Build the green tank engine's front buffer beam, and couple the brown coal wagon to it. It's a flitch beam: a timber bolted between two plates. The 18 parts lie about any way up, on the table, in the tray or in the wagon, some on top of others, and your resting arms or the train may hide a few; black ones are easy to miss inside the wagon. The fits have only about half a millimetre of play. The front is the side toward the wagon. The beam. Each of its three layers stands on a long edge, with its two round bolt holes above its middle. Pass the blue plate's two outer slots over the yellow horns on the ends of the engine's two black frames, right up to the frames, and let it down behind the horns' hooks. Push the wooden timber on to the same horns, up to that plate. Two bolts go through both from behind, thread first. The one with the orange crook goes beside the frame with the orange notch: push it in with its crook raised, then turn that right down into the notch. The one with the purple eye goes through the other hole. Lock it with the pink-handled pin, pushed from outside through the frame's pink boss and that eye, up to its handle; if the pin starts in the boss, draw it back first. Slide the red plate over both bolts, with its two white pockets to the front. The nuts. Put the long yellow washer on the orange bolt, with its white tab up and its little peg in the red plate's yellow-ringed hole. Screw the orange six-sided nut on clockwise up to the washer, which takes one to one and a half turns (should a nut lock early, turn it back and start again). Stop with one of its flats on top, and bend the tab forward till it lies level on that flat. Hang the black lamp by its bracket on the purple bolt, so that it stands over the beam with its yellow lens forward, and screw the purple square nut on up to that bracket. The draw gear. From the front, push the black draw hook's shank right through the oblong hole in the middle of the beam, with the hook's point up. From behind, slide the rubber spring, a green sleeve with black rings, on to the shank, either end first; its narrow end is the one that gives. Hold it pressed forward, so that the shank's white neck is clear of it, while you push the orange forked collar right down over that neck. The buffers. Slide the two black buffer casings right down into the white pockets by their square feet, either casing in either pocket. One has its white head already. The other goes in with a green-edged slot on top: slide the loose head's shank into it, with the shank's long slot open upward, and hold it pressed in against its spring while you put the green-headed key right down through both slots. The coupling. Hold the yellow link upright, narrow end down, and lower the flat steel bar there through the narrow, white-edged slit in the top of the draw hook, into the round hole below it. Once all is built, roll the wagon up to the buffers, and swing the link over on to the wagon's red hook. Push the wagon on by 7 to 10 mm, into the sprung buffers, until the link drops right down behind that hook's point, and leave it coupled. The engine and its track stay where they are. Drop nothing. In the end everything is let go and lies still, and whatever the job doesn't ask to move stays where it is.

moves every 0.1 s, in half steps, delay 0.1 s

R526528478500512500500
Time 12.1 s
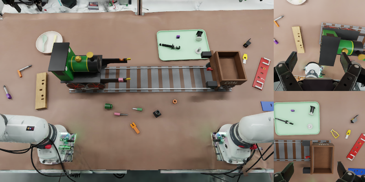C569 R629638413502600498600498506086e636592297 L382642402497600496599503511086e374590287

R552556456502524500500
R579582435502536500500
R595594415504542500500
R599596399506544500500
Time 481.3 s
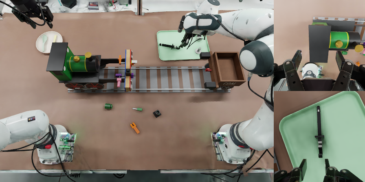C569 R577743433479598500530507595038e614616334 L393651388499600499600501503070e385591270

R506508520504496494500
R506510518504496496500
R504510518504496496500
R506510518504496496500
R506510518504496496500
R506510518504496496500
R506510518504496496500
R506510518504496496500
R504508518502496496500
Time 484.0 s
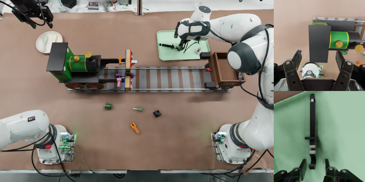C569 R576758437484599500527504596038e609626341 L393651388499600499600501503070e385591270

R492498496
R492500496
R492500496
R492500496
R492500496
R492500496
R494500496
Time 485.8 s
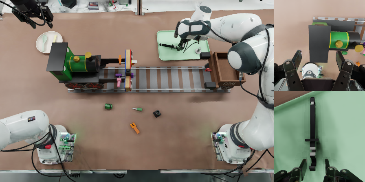C569 R575758437482598500528505596038e610626341 L393651388499600499600501503070e385591270

hold
R500500496500500500462
R500500498500500500462
R500498498500500500462
R500498498500500500476
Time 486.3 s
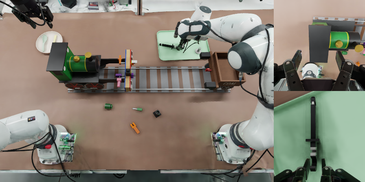C569 R575758436482598500528506596025e610626341 L393651388499600499600501503070e385591270

R500498500500500500490
R500498500500500500490
R500498500500500500490
hold
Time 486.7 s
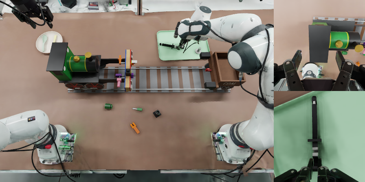C569 R575758436482598499528506596010e610626341 L393651388499600499600501503070e385591270

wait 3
R500478500
R500456500
R502436500
R502420498
R506414498
R508414494
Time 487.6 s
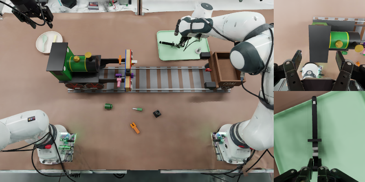C569 R575753437481598499527506596010e611624340 L393651388499600499600501503070e385591270

R510440492
R510464490
R512484490500502494490
R512496488500502492490
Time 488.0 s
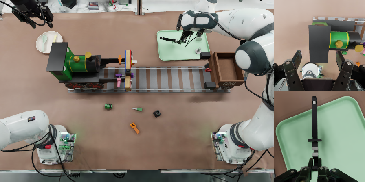C569 R574743438479598499527506596010e612619337 L393651388499600499600501503070e385591270

R512496490500502492490
R510494492500502492490
R510492494502502492490
R510492496502502492490
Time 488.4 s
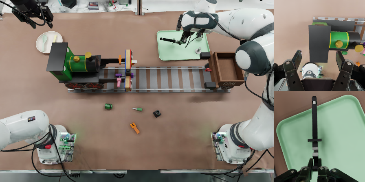C569 R574744437479598499527507596010e612619337 L393651388499600499600501503070e385591270

R510492496502502492490
R510492496502502492490
R510492496502502492490
R510492496502502492490
R508492496500502494490
R506492496
R504494496
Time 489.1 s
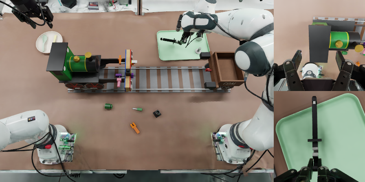C569 R575743437481598499527506596010e612619336 L393651388499600499600501503070e385591270

R504496496
R504498496
R504498496
R504498498
R502498498
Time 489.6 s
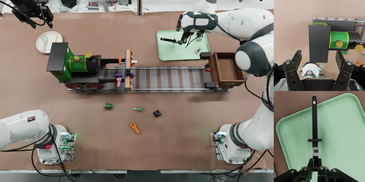C569 R575743436481598499527506596010e612619336 L393651388499600499600501503070e385591270

hold
hold
hold
hold
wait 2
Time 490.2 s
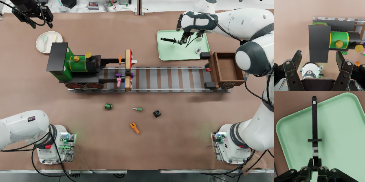C569 R575743436482598500527506596010e612618336 L393651388499600499600501503070e385591270

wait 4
R474492462502496500490
R449482424504490502490
R425474389506486504490
R413468371510482504490
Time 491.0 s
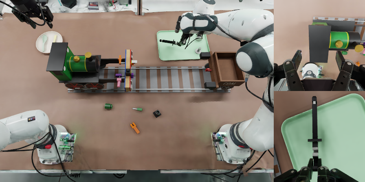C569 R572742431482598498525506597010e611616333 L393651388499600499600501503070e385591270

R411464363510482506490
R417464365510482506490
R423466369510484506490
R425466373510484506490
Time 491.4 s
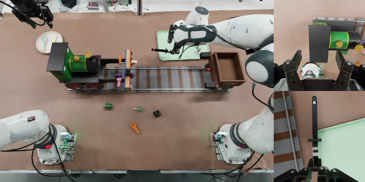C569 R559739414480598499516504599010e610608323 L393651388499600499600501503070e385591270

R425468375512484504490
R423468377512484504490
R421466377512484506490
R419466379512484506490
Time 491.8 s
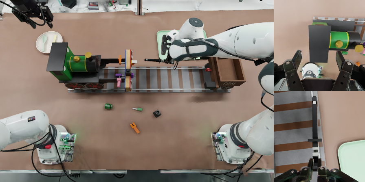C569 R545734391478598501506500600010e611601311 L393651388499600499600501503070e385591270

R423468403510488506490
R425472427508490504490
R430480465506496504490
R434488493506498504490
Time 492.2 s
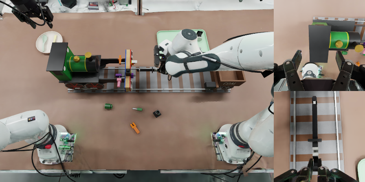C569 R533730374477597502499498600010e612598303 L393651388499600499600501503070e385591270

R454494514506500504490
R466496522
R474498526
R476500526
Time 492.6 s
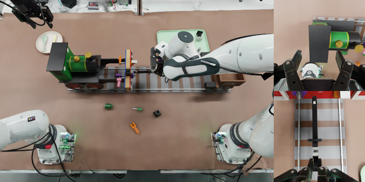C569 R530729372476597503498497600010e612597302 L393651388499600499600501503070e385591270

R476500526
R476500526
R478502522
R484506516
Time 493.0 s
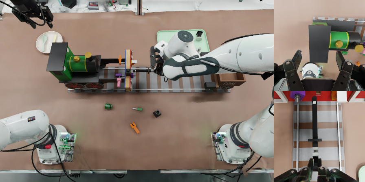C569 R529729373476597504498496600010e612597302 L393651388499600499600501503070e385591270

R490508510
R496508506
R498504504
hold
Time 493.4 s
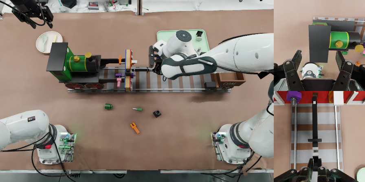C569 R527729374475597504499495600010e610598303 L393651388499600499600501503070e385591270

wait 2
R492502502498500500490
R486502502496500500490
R482504502494500502490
R480506500492500502490
R480506498490502502490
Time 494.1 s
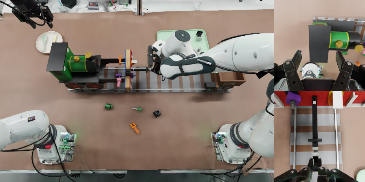C569 R525729375475597504498495600010e609599304 L393651388499600499600501503070e385591270

R486504496490502502490
R488502496492502502490
R490502496494502502490
R490502496494502502490
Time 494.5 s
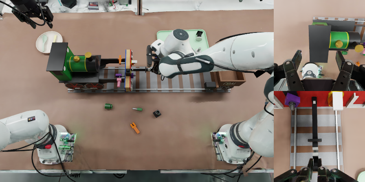C569 R524729375475597503498497600010e609599305 L393651388499600499600501503070e385591270

R490502496494502502490
R490502496494502502490
R490502496494502502490
R490502496494502502490
R490502498
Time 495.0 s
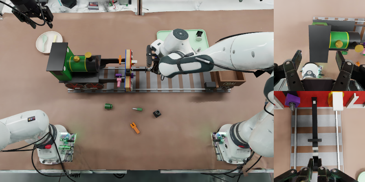C569 R524729375475597502498497600010e608600305 L393651388499600499600501503070e385591270

R492500496
R492496496
R496492494
R498488494
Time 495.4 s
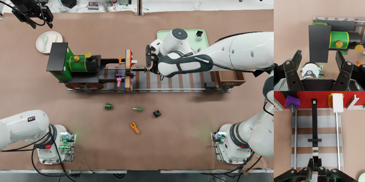C569 R523729375475597502498498600010e608600305 L393651388499600499600501503070e385591270

R500496496
R500502498
hold
hold
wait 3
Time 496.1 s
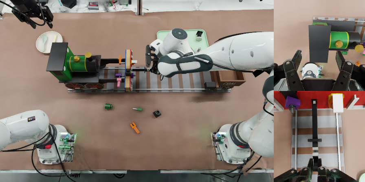C569 R523730375475597501499499600010e608600305 L393651388499600499600501503070e385591270

R494500500
R488500502
R486500502
R482500502
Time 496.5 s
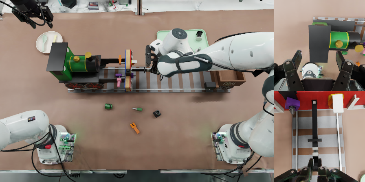C569 R522730374475597500500500600010e608600305 L393651388499600499600501503070e385591270

R480500502
R482500502
R480500500
R480498500
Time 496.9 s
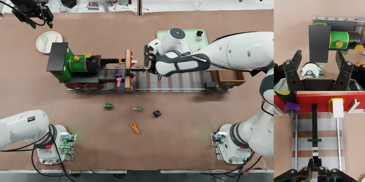C569 R520730375474597500499500600010e607601306 L393651388499600499600501503070e385591270

R480498500
R478498500
R478498498
R478498498
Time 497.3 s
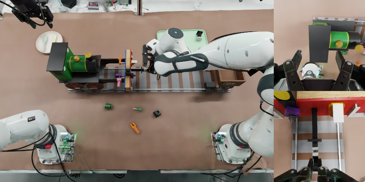C569 R517730375474597500498500600010e605602307 L393651388499600499600501503070e385591270

R478498498
R478498498
R478498498
R478498498
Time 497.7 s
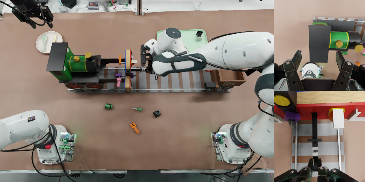C569 R515730375474596499498500600010e604603307 L393651388499600499600501503070e385591270

R478498498
R480498498
R480498500
R478498500
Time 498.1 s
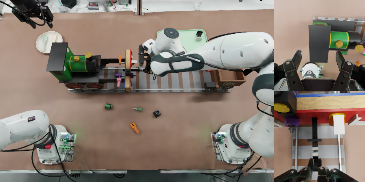C569 R513730375473596499498500600010e603603308 L393651388499600499600501503070e385591270

R480498500
R476498500
R474498500
R474498500
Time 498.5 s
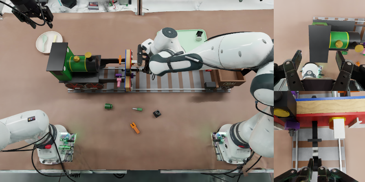C569 R511730375473596498499501600010e602604308 L393651388499600499600501503070e385591270

R472498500
R470498500
R470498502
R470498502
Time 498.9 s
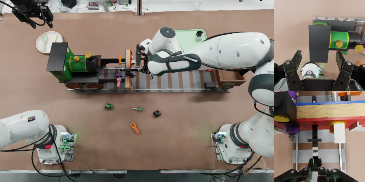C569 R509730375473596498499501600010e601605309 L393651388499600499600501503070e385591270

R470498502
R470498502
R470498502
R468498502
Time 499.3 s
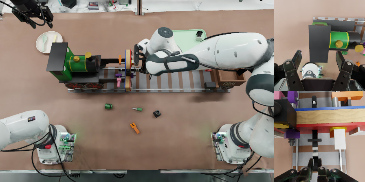C569 R506730374473596498499502600010e600606309 L393651388499600499600501503070e385591270

R470498502
R470500502
R470500502
R470500502
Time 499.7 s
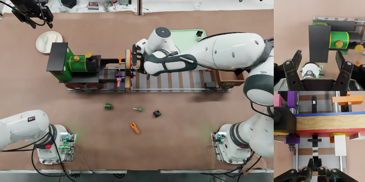C569 R503730374473596498499502600010e599607310 L393651388499600499600501503070e385591270

R470500502
R468500502
R470500502
R500500500500500500490
